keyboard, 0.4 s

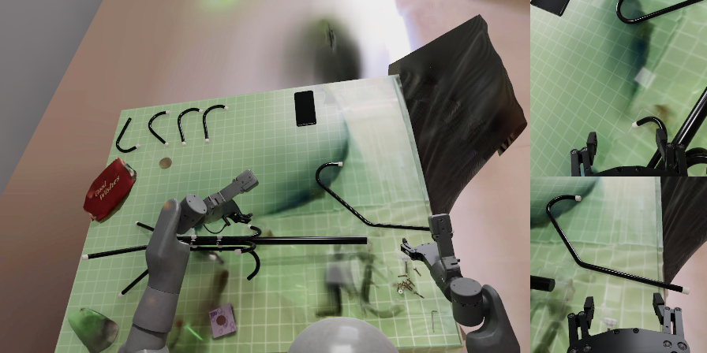R 215 1074 466, -14 56 82, 99 1 16, 70. L -260 1005 583, 30 80 52, 54 31 -78, 70. Camera 1206, -15 82 55, 98 18 0

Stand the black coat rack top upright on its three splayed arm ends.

L> a19 f6 s17 k9 e10 j12
